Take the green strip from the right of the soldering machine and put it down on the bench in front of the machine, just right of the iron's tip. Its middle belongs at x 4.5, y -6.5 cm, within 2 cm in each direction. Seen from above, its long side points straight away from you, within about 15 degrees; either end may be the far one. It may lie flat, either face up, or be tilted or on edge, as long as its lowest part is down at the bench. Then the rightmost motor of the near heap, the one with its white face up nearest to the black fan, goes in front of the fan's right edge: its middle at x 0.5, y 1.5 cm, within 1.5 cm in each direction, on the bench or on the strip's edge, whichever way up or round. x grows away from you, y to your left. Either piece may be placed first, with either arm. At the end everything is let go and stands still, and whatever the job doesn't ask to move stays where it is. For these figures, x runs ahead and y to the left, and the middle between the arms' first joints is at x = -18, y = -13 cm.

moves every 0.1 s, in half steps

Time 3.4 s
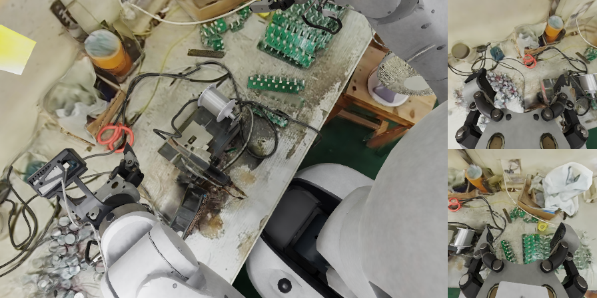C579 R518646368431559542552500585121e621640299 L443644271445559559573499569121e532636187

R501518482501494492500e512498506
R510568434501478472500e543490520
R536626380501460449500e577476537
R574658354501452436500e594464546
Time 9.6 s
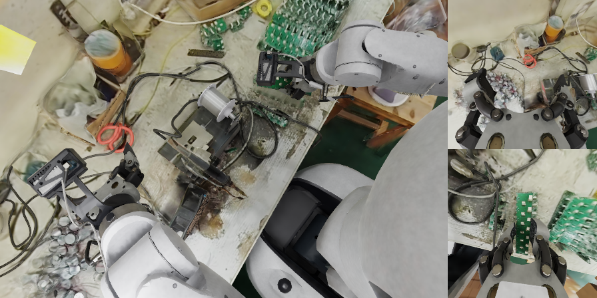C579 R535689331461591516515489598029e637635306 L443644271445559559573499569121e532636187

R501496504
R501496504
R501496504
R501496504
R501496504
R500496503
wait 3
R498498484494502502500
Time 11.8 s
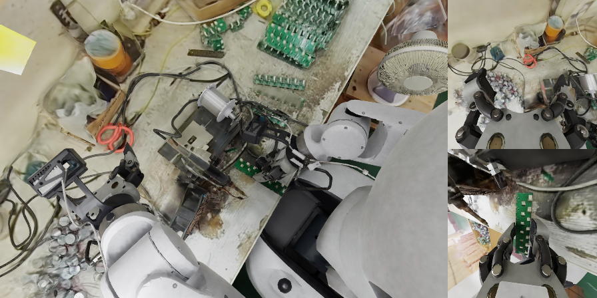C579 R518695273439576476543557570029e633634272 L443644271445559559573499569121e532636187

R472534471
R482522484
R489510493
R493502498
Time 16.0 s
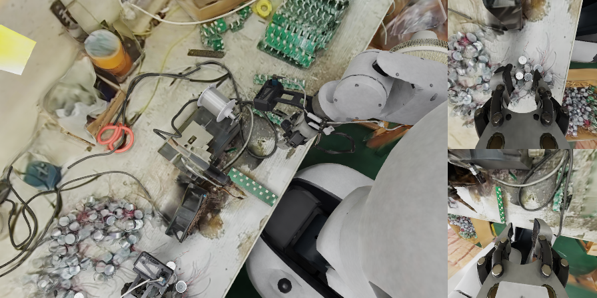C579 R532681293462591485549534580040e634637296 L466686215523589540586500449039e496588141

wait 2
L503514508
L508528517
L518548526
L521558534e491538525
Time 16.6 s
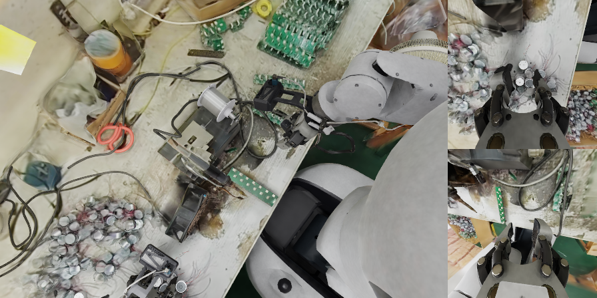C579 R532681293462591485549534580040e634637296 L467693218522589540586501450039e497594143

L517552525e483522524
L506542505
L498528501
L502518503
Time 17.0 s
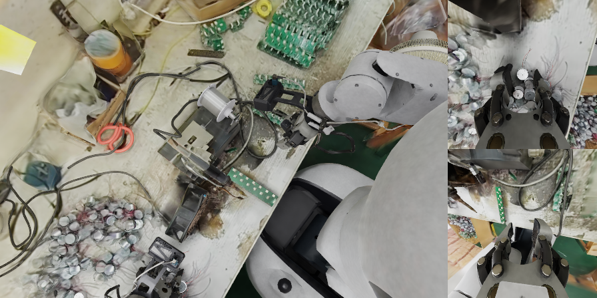C579 R532681293462591485549534580040e634637296 L469701220523589539586500449039e495598146

L501508502e484490505
L501502502e482486504
hold
hold
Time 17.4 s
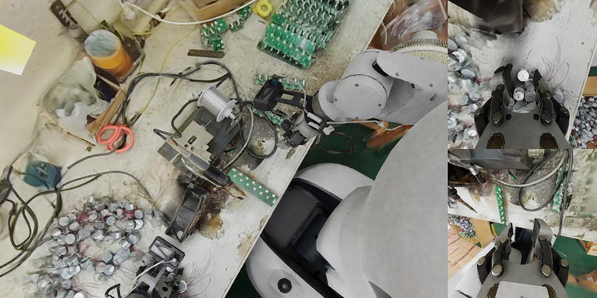C579 R532681293462591485549534580040e634637296 L469701220523589540586501450039e493597147

hold
hold
L502500499499500498494
L502500499499500498494
L498500501500500500488
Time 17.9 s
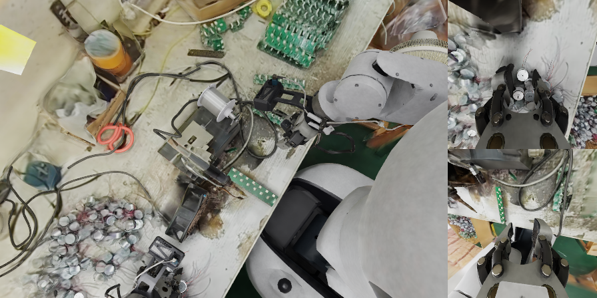C579 R532681293462591485549534580040e634637296 L469701220523589539586500449032e493597147

L501502502500500500488
L501502502500500500488
L501502502500500500488
L501500502500500500488
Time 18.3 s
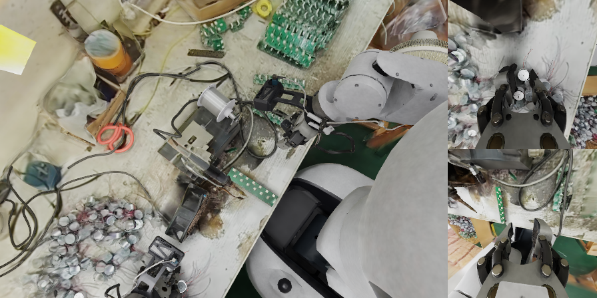C579 R532681293462591485549534580040e634637296 L469701220523589539586500449023e493597147

L503500500500500500494
L502500499500500500494
L500490500500500500494
L500478500500500500504
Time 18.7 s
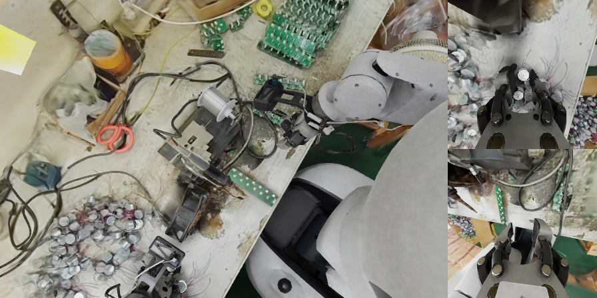C579 R532681293462591485549534580040e634637296 L469700220523589539586500450023e493595147

L514454502
L530438502e477418480
L575460508e482426484
L614492510
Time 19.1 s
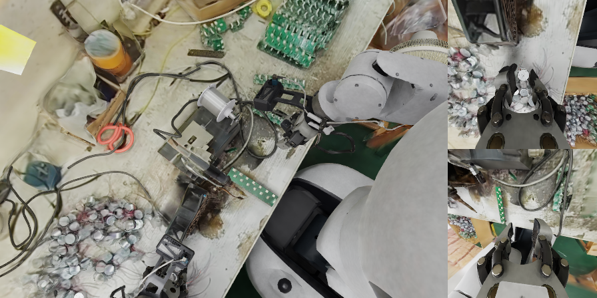C579 R532681293462591485549534580040e634637296 L477691222521589540587502450023e490585144

L635506537
L621504558
L608500586
L598502596
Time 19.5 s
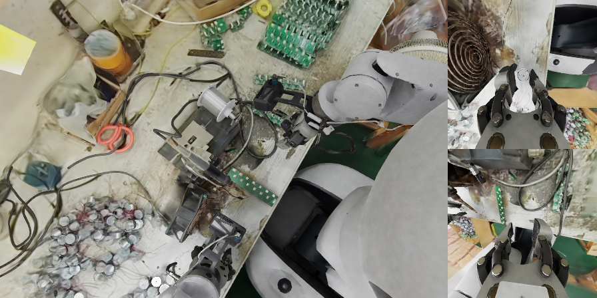C579 R532681293462591485549534580040e634637296 L501693234522590537586500449023e496594144

L579514591
L565526576
L538532546
L520532525
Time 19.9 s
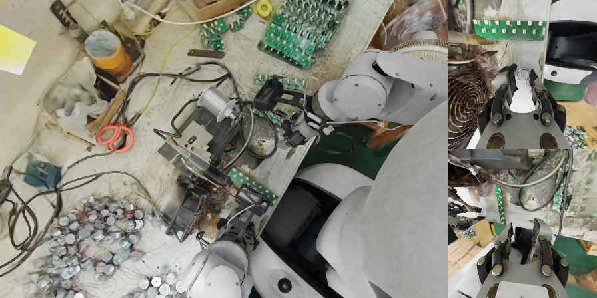C579 R532681293462591485549534580040e634637296 L511699246523589539586500449023e502609151

L505524509
L505514506
L501504504
hold
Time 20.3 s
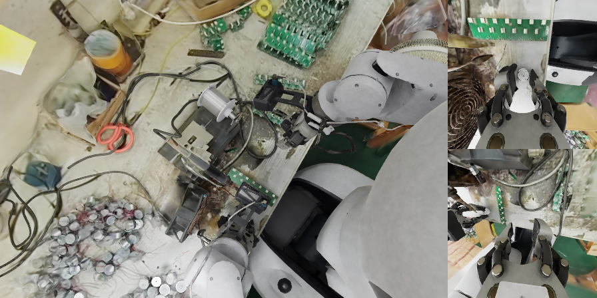C579 R532681293462591485549534580040e634637296 L512701247523589539586500449023e503612152

hold
hold
L501500502502500499517
L501500502502500499517
L500500500500500500512
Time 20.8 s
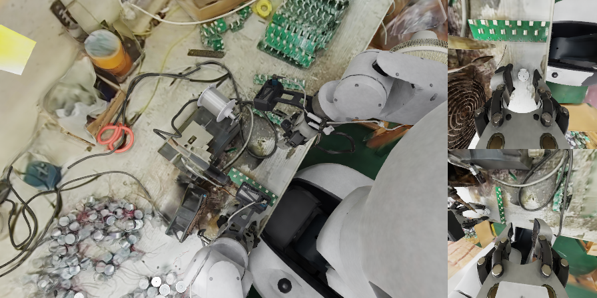C579 R532681293462591485549534580040e634637296 L512701247524589540586500449038e503612152

hold
hold
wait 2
L498494497
L495486494
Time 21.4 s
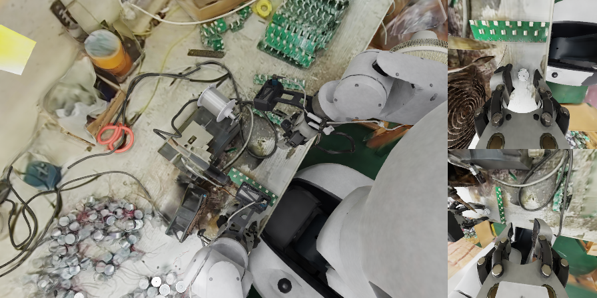C579 R532681293462591485549534580040e634637296 L512700247524589540586500449039e502610151

L489470483
L486458475
L472448461
L464444447
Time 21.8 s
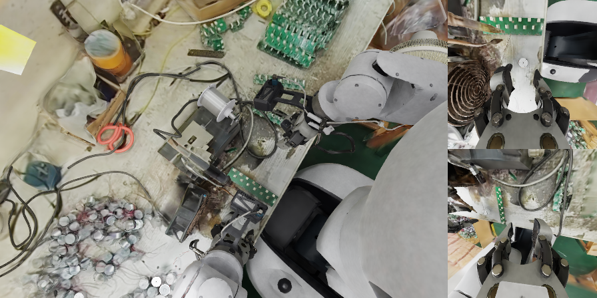C579 R532681293462591485549534580040e634637296 L508691242524588540586499450039e498601147

L461448447
L466454450
L476470466
L486482475
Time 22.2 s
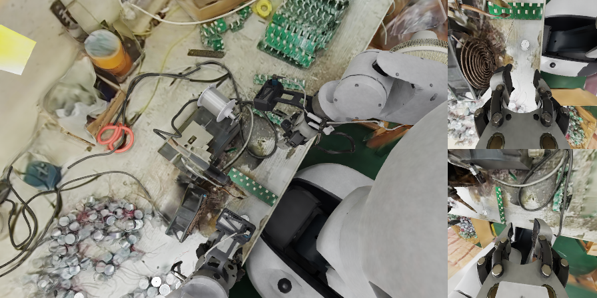C579 R532681293462591485549534580040e634637296 L502683233523589540586500449039e492585142

L496492488
L498498494
hold
hold
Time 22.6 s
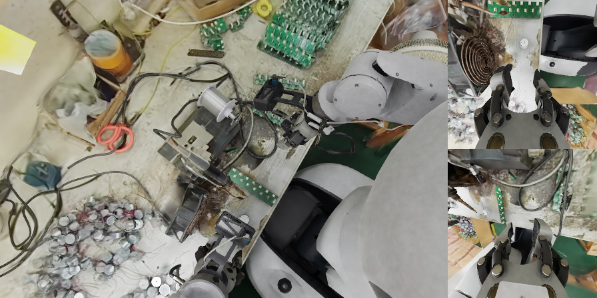C579 R532681293462591485549534580041e634637296 L502682232523589539586500449039e491583142

hold
hold
hold
hold
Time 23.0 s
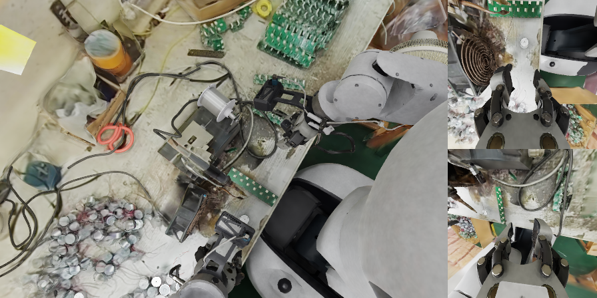C579 R532681293462591485549534580041e634637296 L502682232523589539586500449039e491583142

hold
hold
hold
hold
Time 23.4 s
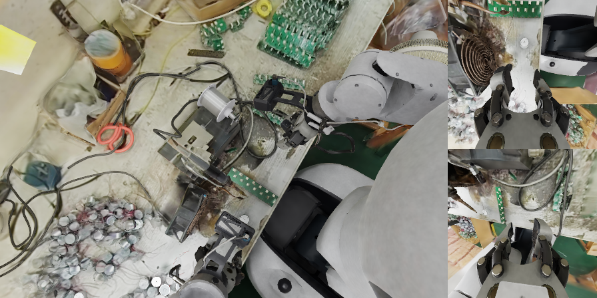C579 R532681293462591485549534580041e634637296 L502682232523589539586500449039e491583142

hold
hold
hold
